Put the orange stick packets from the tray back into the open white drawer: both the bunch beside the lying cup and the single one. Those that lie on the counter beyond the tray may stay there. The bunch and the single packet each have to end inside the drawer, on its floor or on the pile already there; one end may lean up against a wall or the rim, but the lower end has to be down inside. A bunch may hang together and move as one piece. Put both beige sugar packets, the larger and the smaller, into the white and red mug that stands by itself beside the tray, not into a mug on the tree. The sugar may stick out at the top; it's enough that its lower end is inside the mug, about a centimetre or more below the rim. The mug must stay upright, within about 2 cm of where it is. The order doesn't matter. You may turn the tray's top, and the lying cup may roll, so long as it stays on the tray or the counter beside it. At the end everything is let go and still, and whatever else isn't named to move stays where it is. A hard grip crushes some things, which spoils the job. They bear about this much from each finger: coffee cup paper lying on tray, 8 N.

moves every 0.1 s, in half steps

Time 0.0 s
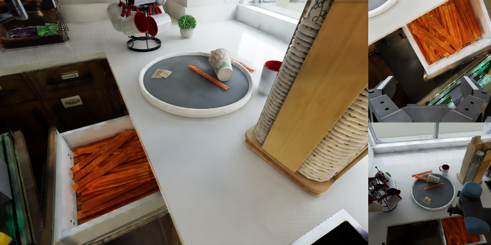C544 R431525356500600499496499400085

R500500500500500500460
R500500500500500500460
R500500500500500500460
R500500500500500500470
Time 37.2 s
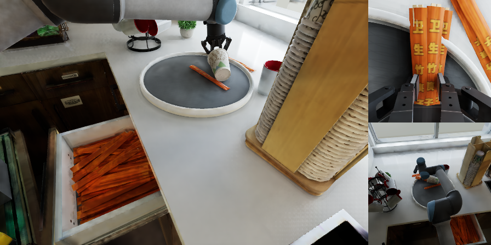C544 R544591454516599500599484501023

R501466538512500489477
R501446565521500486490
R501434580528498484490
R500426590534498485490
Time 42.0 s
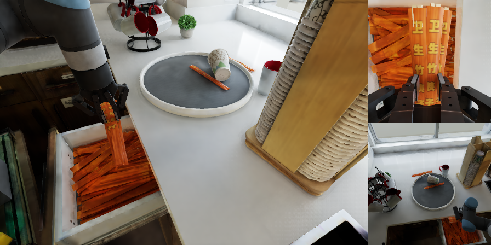C544 R454585342502600501590497543022

R416536466496494505490
R438526477499496504490
R464516487
R485508493
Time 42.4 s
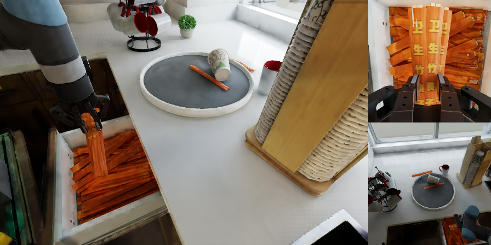C544 R443589338500600500589500545022

R497504497
hold
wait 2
R500508500
R506524500
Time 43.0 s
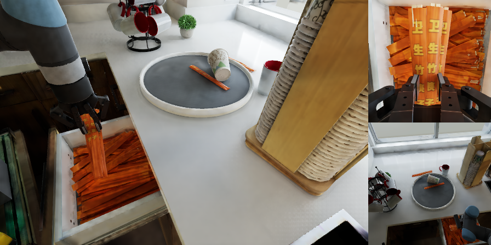C544 R443590338500600500589500545022

R511546499
R515566500
R513582500
R508592500
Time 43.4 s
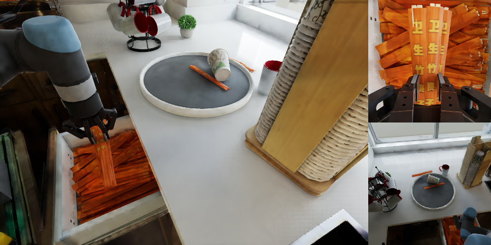C544 R446602338500600500589500545022

R500598500
R491594501
R485586502
R483572501
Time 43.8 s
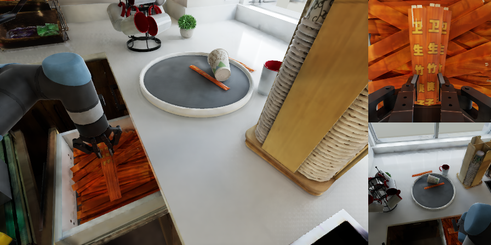C544 R445619338500600500589500545022

R485556502
R489534501
R494516500
R496504501
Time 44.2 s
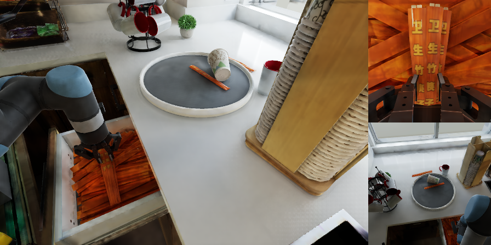C544 R443624338500600500589500545022

hold
hold
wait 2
R500500500500498500523
R500500500500498500523
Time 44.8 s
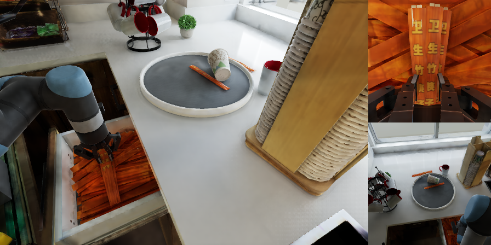C544 R443624338500600500589500545027

R500500500500500500523
R500500500500500500515
R500478500
R500454500
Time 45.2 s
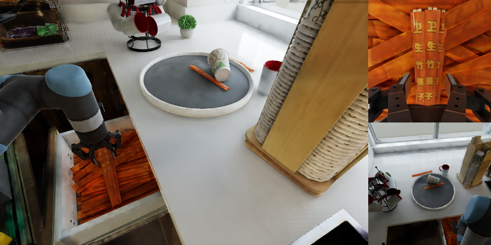C544 R443622338500600500589500545045

R502422501
R502408501
R502398501
R502398501
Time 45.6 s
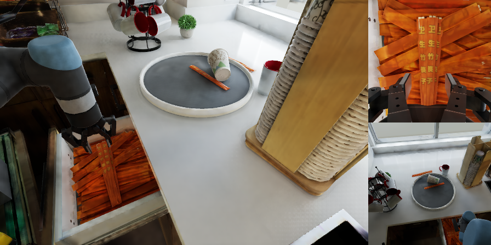C544 R442606338499600500589500545045

R504412501
R504424499
R504458499
R504480499
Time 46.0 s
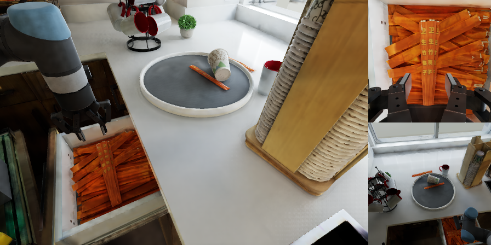C544 R442595338500600500589500545045

R504498501
R504496501
R504496501
R502498499
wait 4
R506498502
R519494506
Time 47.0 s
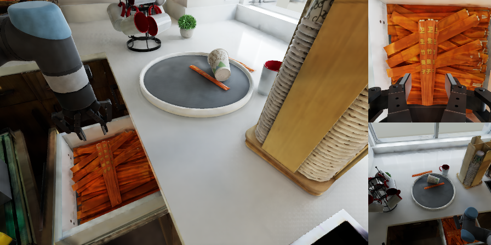C544 R444594338500600500589500545045

R541486515
R563480526499498502500
R583474536499496502500
R599472547500494500500
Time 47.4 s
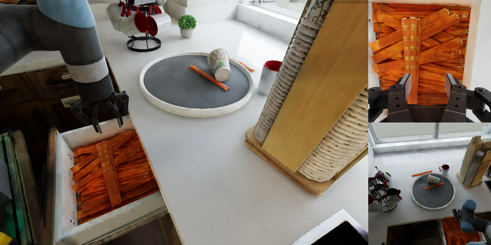C544 R456590343500600500588500547045

R611468559500494500500
R619468574500494500500
R625466591499494502500
R627470604499492502500
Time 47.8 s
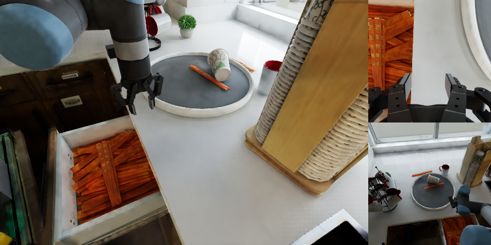C544 R479583357500600500587500550045

R625472618499492502500
R617476630500492500500
R608480640500494500500
R595484646499492502500
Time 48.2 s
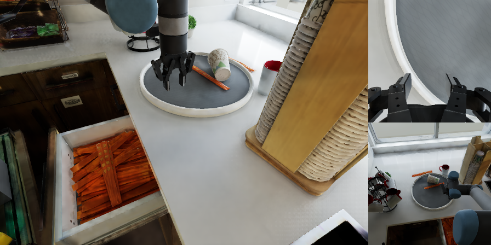C544 R500578381501600500584500554045

R581490651499492502500
R568494653499492502500
R552500650
R539502644499494502500
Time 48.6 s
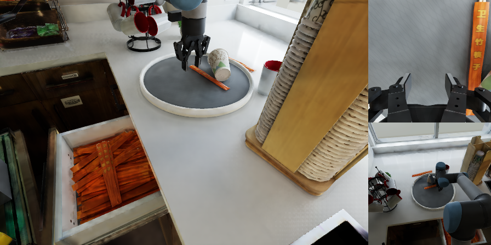C544 R513576409500600500582500557045

R526506634500494500500
R515508620500494500500
R508510603
R501510584499496502500
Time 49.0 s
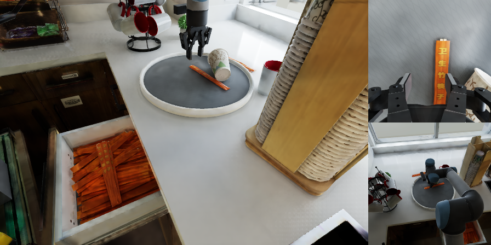C544 R517576430501600500580499560045

R500510563
R496510539
R497508518
R496508505
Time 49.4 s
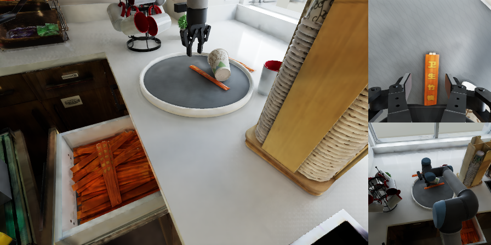C544 R517576436500600500579500561045

R498508501
R498508501
R498506501
R498506501
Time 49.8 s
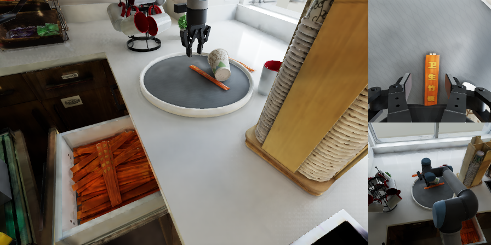C544 R516577436500600500579500561045

hold
hold
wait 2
R503532505
R505590512500506500500
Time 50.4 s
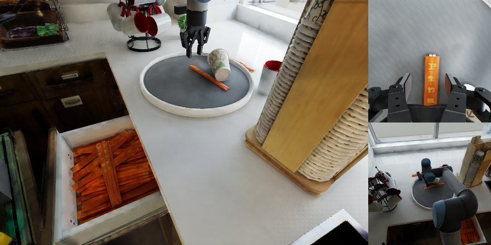C544 R517580437500600500580500561045

R504612514500508500500
R501574509
R499522502
hold
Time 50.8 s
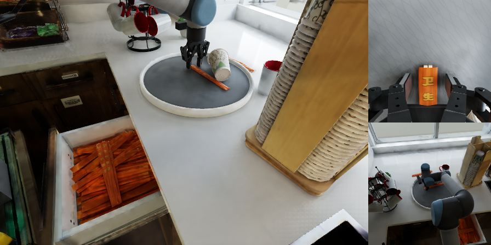C544 R517592438500600500581500558045

hold
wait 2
R500498500500500500460
R500498500500500500460
R500498500500500500460
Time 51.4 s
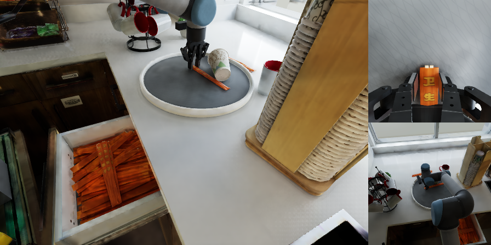C544 R517592438500600500581500558026

R500498500500500500472
R500498500500500500475
R500498500500500500476
R500498500500500500476
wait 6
R485480489
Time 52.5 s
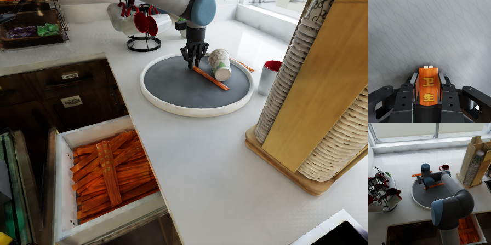C544 R517592438500600500581500558024

R469464478
R458450468
R458452468
R474468477
